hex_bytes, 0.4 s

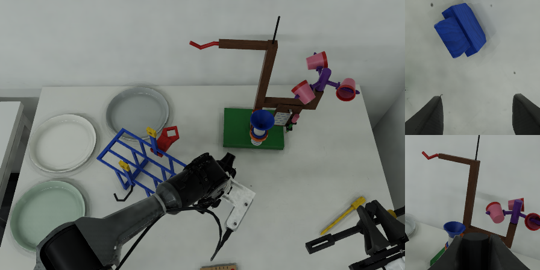R 268 565 180, -33 2 94, 94 -13 33, 16. L 37 807 324, 13 95 29, -51 31 -80, 46. Camera 912, 0 87 50, 100 0 0

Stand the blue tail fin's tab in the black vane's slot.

800800800800800800FD877C85C90E6DE9A751F7B2
